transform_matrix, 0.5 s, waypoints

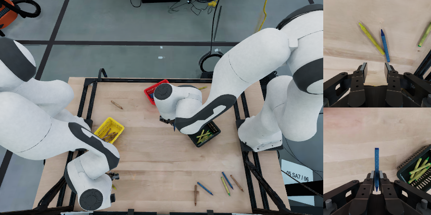R 35 -52 112, 1 -17 -98, -7 -98 17, 7. L -212 276 68, 32 16 -93, -21 97 10, 34. Camera -312 4 1016, 44 1 -90, 1 -100 -1
right matrix: 0.997 -0.073 0.006 0.035 -0.071 -0.982 -0.174 -0.052 0.019 0.173 -0.985 0.112; gripper: 0.007
left matrix: -0.924 -0.214 0.316 -0.212 -0.170 0.972 0.161 0.276 -0.342 0.095 -0.935 0.068; gripper: 0.034

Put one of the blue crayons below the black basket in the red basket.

right matrix: 0.921 -0.388 -0.032 0.158 -0.389 -0.916 -0.096 0.005 0.008 0.101 -0.995 0.105; gripper: 0.000
left matrix: -0.839 -0.425 0.340 -0.274 -0.394 0.905 0.159 0.377 -0.376 -0.001 -0.927 0.054
